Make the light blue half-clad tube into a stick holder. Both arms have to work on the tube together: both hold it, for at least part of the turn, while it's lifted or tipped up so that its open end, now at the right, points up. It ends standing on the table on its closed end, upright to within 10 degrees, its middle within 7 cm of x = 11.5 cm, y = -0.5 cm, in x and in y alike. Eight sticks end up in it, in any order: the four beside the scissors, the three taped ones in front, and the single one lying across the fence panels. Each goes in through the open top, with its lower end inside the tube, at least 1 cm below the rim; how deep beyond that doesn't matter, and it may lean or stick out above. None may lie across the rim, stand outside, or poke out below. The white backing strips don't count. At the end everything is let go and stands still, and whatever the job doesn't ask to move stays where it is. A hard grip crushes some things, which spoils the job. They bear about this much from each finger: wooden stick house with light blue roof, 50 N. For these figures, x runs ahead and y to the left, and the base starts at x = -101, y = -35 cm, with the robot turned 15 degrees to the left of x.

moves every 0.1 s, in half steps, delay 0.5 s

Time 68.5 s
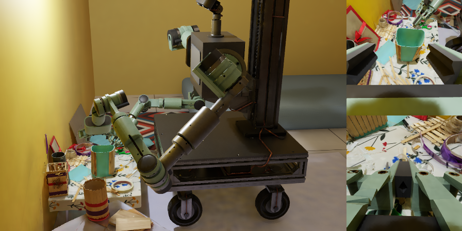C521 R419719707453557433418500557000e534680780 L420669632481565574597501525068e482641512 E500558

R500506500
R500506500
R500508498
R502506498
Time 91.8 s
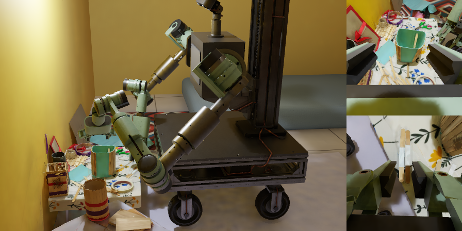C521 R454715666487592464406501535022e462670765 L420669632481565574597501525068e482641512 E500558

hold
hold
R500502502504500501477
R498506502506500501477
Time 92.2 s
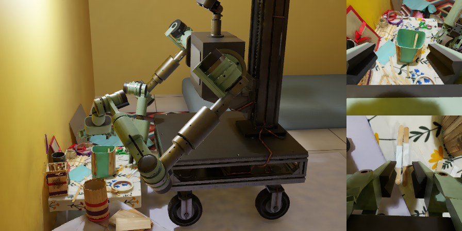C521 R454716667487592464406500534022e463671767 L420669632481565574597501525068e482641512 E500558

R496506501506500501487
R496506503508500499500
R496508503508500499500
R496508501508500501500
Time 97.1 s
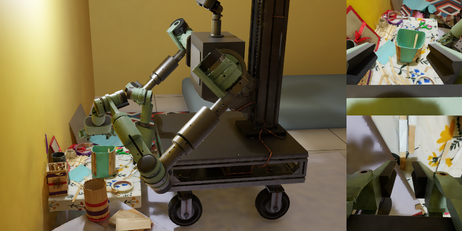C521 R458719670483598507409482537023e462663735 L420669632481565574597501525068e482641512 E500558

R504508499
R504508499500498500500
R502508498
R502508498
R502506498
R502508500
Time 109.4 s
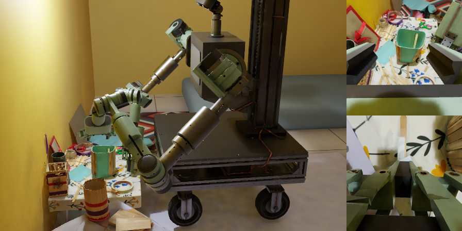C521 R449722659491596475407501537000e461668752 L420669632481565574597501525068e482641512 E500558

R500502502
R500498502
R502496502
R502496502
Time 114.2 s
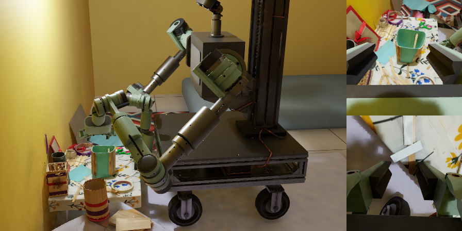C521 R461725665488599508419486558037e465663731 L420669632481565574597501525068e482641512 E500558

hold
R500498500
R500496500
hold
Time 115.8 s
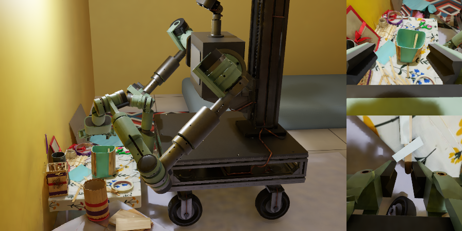C521 R462724664488599510426484566019e466662729 L420669632481565574597501525068e482641512 E500558

hold
hold
R500484498
R500468498
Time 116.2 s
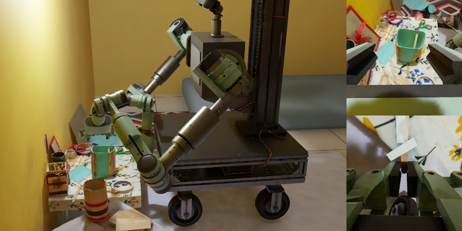C521 R463724664488599510428484567008e467662728 L420669632481565574597501525068e482641512 E500558

R500478500
R500494500e490494499
Re490494501
hold
hold
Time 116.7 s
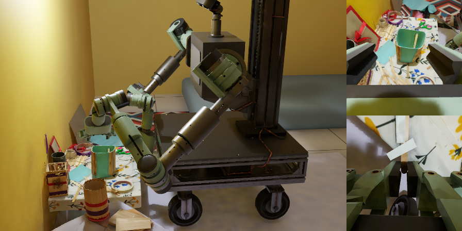C521 R463721664489599510427485567008e466662728 L420669632481565574597501525068e482641512 E500558

hold
hold
R499466494498504498500
R498434488499506496500
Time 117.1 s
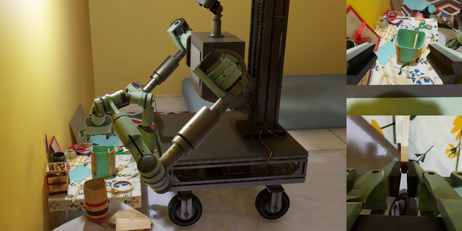C521 R463720663489599510427485567008e465661727 L420669632481565574597501525068e482641512 E500558

R495426479496524483500
R495426473492540469500
R495430473490544466500
R495436475490546466500
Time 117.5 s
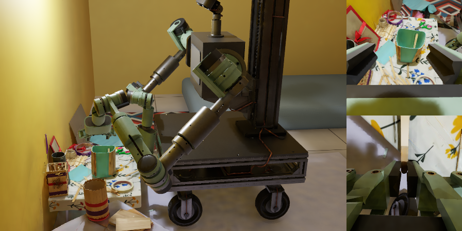C521 R463715663490599510428486568008e464658725 L420669632481565574597501525068e482641512 E500558

R495438473490546466500
R495440475490544466500
R495438475490544466500
R493436473490546466500
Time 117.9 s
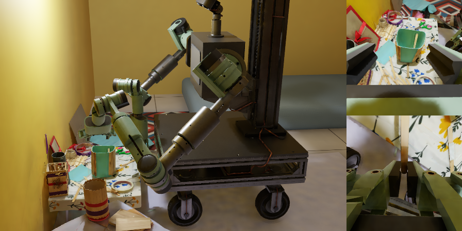C521 R462700657513599503450504587008e461653721 L420669632481565574597501525068e482641512 E500558

R493438473490544466500
R493438475490544466500
R485442480490546466500
R474448484490546466500e488508527
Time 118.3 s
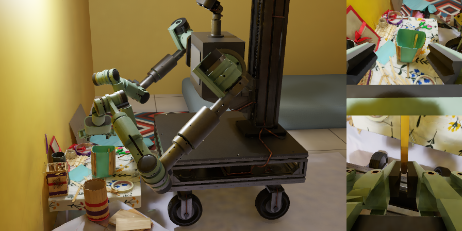C521 R461686652537592487486519597008e460650720 L420669632481565574597501525068e482641512 E500558

R443462501490544466500e474510545
R415474517490544466500
R402482525492546467500
R396486527490546466500
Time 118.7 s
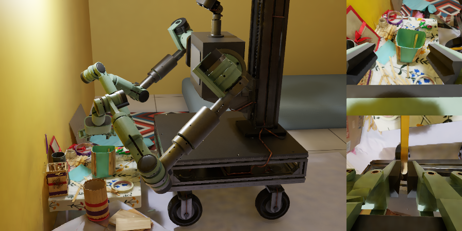C521 R459675647550581469521523595008e458650721 L420669632481565574597501525068e482641512 E500558

R414510523492540471500
R433530517493534475500
R454550512495528479500
R471564508496522483500
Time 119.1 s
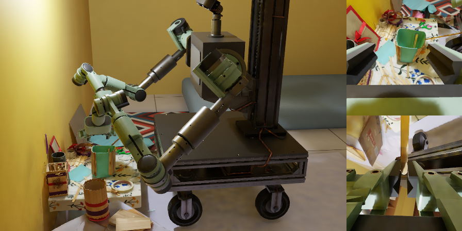C521 R443668649554564445558519579008e455652729 L420669632481565574597501525068e482641512 E500558

R475570507496520485500
R477570507496520485500
R481562506498518488500
R485554506497516490500
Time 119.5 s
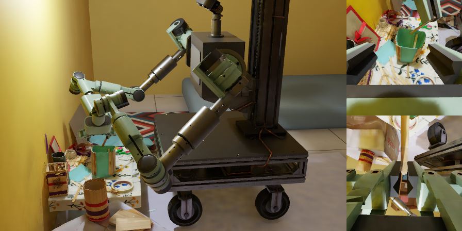C521 R427676653547550427581508558008e456657739 L420669632481565574597501525068e482641512 E500558

R494530503499508494510e506510519
R498506502500502498510e496502512
R500500500500500500508
hold
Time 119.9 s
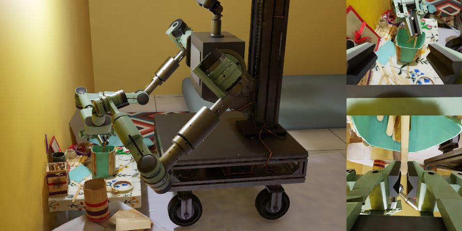C521 R423689655542544421588502548008e459662743 L420669632481565574597501525068e482641512 E500558

hold
hold
hold
hold
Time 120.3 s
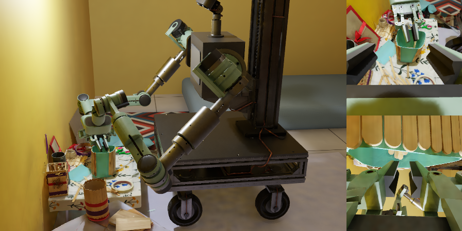C521 R422693655540542419590500544016e461664745 L420669632481565574597501525068e482641512 E500558

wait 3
R502466502500496502500
R501434504499494504500
R514452516501476524500
R526480530501458540500
R530494534502454543500
R530502534502454545500
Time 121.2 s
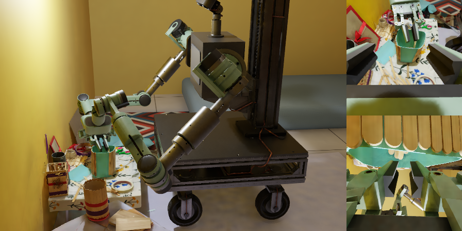C521 R422688655541543419589500546016e459663745 L420669632481565574597501525068e482641512 E500558

R530504534502454545500
R530504536502454545500
R528504536502454545500
R528504536502454545500
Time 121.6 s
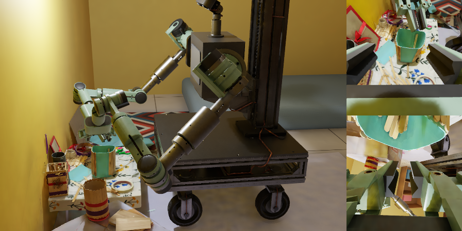C521 R428683661549556433568524569016e454659745 L420669632481565574597501525068e482641512 E500558

R530504536502454545500
R530504534502454547500
R528504534502452547500
R528504534502452545500
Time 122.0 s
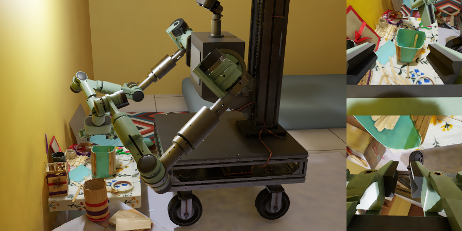C521 R434684668548571449533539586016e452658746 L420669632481565574597501525068e482641512 E500558

R528504536502454545500
R528506536502454545500
R526508534502454547500
R526508534502454547500e507512523
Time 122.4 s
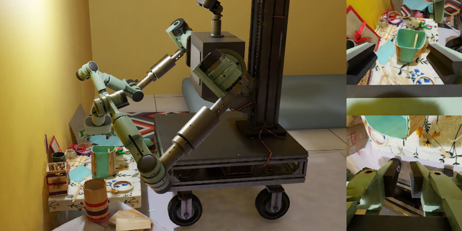C521 R440684675535587465486542590016e451658749 L420669632481565574597501525068e482641512 E500558

R515554520501458540500e523528543
R505602507501464534500
R498620502503474527500
R495626495501480520500
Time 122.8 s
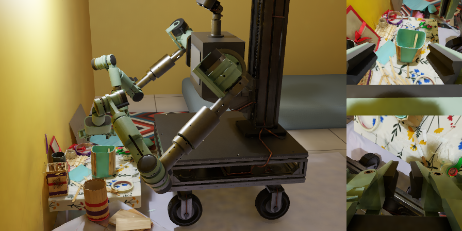C521 R447685683510597476438525574016e452661756 L420669632481565574597501525068e482641512 E500558

R493596495500486514500
R496566499501492508500
R498532498
R500508500
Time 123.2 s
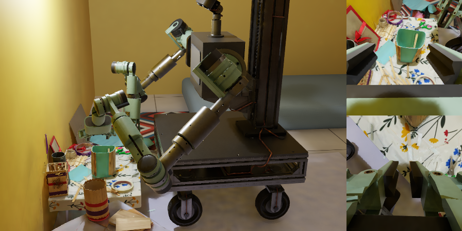C521 R448703684493597477418507557016e456666764 L420669632481565574597501525068e482641512 E500558

hold
hold
hold
R498502500500500500483
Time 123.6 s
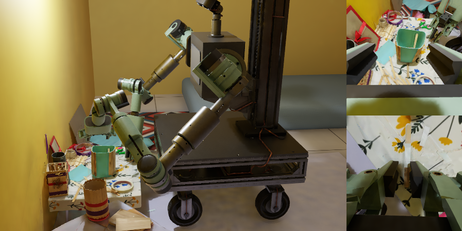C521 R447718684488597477414501551016e461670772 L420669632481565574597501525068e482641512 E500558

R494504499500500500483
R494504499500500500491
R494506497
R494506497
R492506497
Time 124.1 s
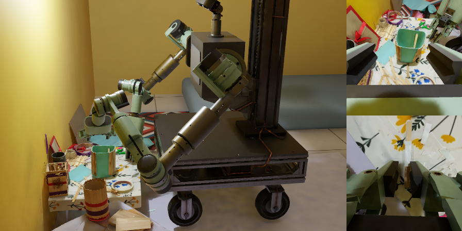C521 R447718684488596477414501551004e462670773 L420669632481565574597501525068e482641512 E500558

R494504497
R496506499
R498508500
R500506500
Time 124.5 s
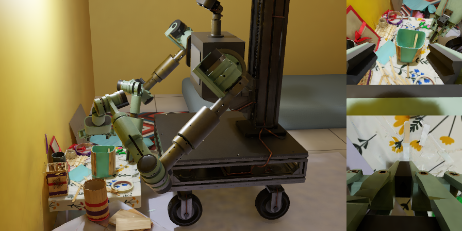C521 R445720683488596477414501551000e462670773 L420669632481565574597501525068e482641512 E500558

R500506500
R500508500
R500506500
R500506500
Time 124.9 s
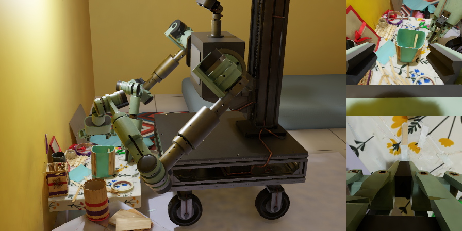C521 R445721683487596477414501551000e462670773 L420669632481565574597501525068e482641512 E500558

R500508500
R500506500
R500500500
hold
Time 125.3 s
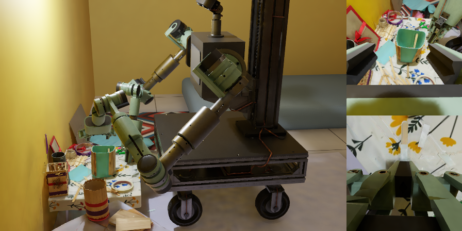C521 R445722683487596477414501551000e462670773 L420669632481565574597501525068e482641512 E500558

hold
R500498502
R500496502
hold
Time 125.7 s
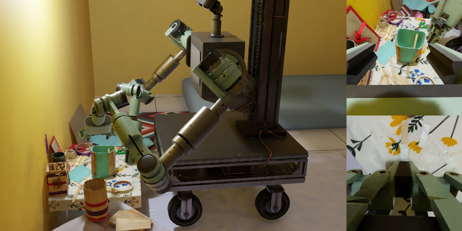C521 R445722683487596476414501551000e462670774 L420669632481565574597501524068e482641512 E500558

R500502500
R500504498
R506502501
R509500505500504500500
R517500508500508500500
R525502511502510500500
R525502511502512500500
R525500511500512500500
R527500512500510500500
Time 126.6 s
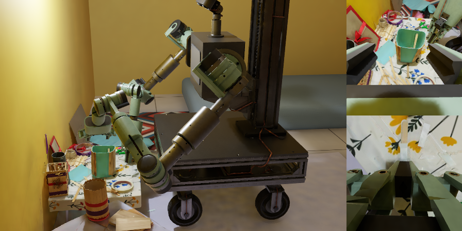C521 R445722683486596477415501552000e463671774 L420669632481565574597501524068e482641512 E500558

R527502512500510500500
R519502509500508500500
R515500508500506500500
R507486505
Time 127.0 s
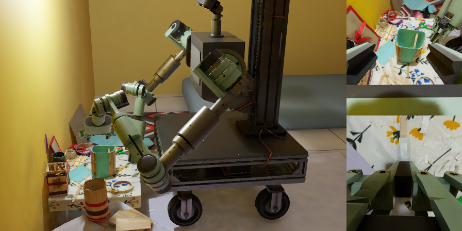C521 R449722686484596479420500560000e467673774 L420669632481565574597501524068e482641512 E500558

R504474503
R507484507512500498524
R511496511523502497524
R514500514531502496521
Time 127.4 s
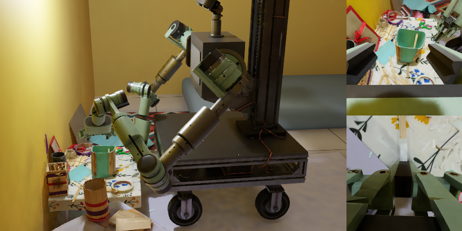C521 R454722688483596480424500565000e470674773 L420669632481565574597501524068e482641512 E500558

R517500520535502497505
R514500516529502498500
R509500509520500499500
R504500503508500499500
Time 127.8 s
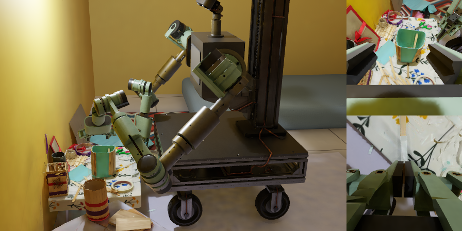C521 R456719690485598488424496565019e468673767 L420669632481565574597501524068e482641512 E500558

hold
hold
hold
R498502500
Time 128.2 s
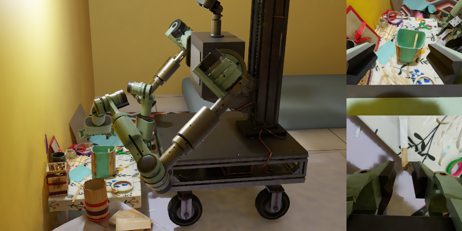C521 R459720694487599510425483564023e466671755 L420669632481565574597501525068e482641512 E500558

R498506498
R498508498
R496508497
R496508497
R496508499500500498500
R496506499
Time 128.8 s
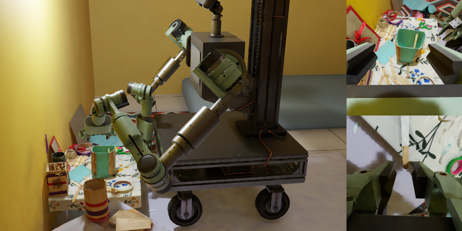C521 R459720693487599510425484564023e466671753 L420669632481565574597501525068e482641512 E500558

R498506500
R500508500
R500506500
R500506500
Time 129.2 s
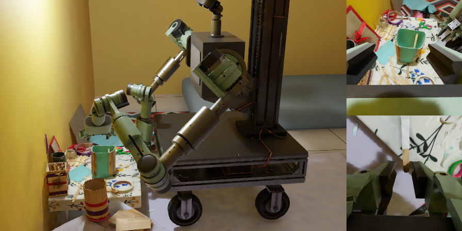C521 R458722693487599510425484564023e466671753 L420669632481565574597501525068e482641512 E500558

R500508500
R500506500
R500506500
R500508500
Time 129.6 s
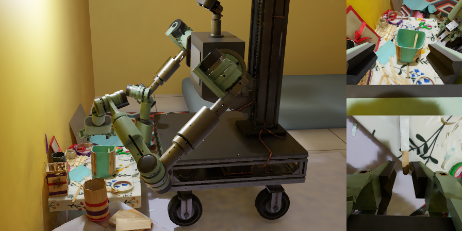C521 R458723693488599510425484564023e466671754 L420669632481565574597501525068e482641512 E500558

R500506500
R500500500
hold
R500500500
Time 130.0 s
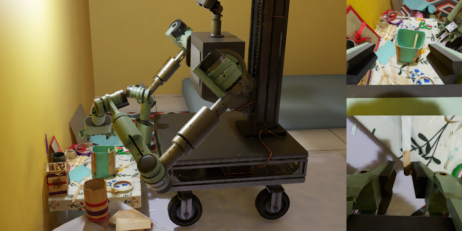C521 R459724692488599510425484564023e466671754 L420669632481565574597501525068e482641512 E500558

R500498500
hold
R504500497500502500496
R509500493500506500500
R507498495500506500492
R504498497500504500494
R502500498500502500488
R502500500500502500492
hold
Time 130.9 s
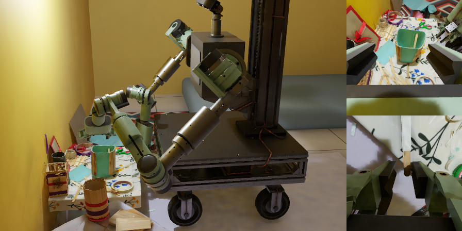C521 R459724692487599511427483566020e467671754 L420669632481565574597501525068e482641512 E500558

hold
hold
hold
R500486500
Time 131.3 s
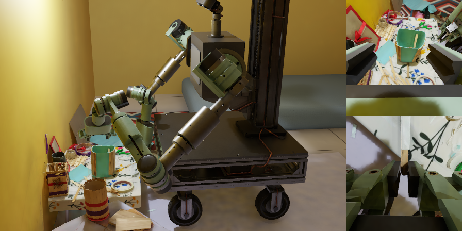C521 R459724692487599511428483568008e468671753 L420669632481565574597501525068e482641512 E500558

R500470500
R498478500
R498494500
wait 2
R499468492500502498500
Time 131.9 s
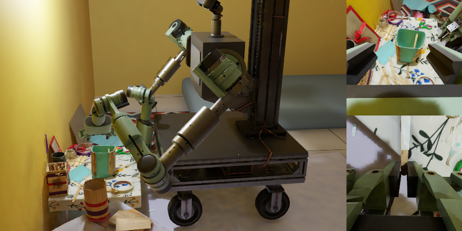C521 R460721692488599511428483568008e467671752 L420669632481565574597501525068e482641512 E500558

R498434484499504496500
R498424471494522483500
R497426465492540471500
R497432465490546466500
R497436463490546466500
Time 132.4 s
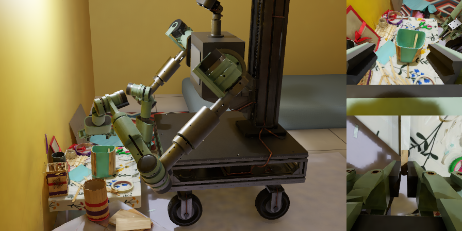C521 R460718692489599512429484568008e466670749 L420669632481565574597501525068e482641512 E500558

R499436464490544466500e479472473
R498438466490544466500e476474483
R497438465490544466500
R497436465490546466500
